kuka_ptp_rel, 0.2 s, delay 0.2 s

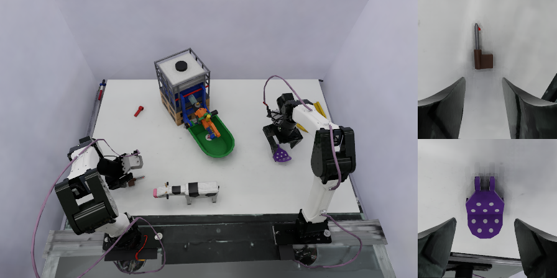R joints 6 113 82 -57 0 -12, 341 -282 57, 6 0 -100, 30 -95 2, 80. L joints 25 85 49 -60 29 100, 214 356 53, 14 -47 -87, -96 -30 1, 49. Camera -169 60 981, 52 -3 -86, -3 -100 2

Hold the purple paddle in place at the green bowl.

R: PTP_REL {A1 0.02, A2 0.32, A3 0.50, A4 -0.27, A5 0.20, A6 -0.08}
R: GRIP(80.0)
L: GRIP(49.9)
